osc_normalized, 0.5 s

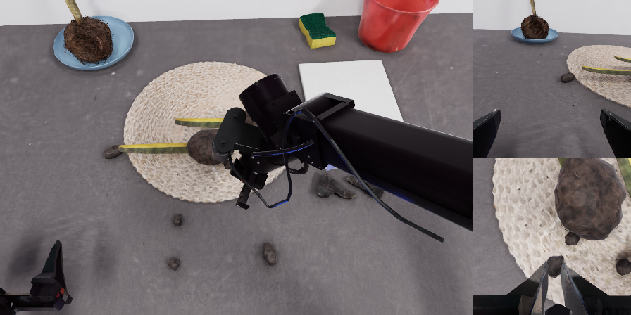R 392 -20 65, 27 38 -88, 92 -38 12, 12. L 235 294 113, 97 -5 -24, -4 -100 6, 92. Camera 75 -4 602, 53 -1 -84, -3 -100 0

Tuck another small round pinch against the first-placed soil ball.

[0.240, -0.019, -0.106, -0.020, -0.032, 0.034, 0.86, 0.000, 0.000, 0.000, 0.000, 0.000, 0.000, -0.99]
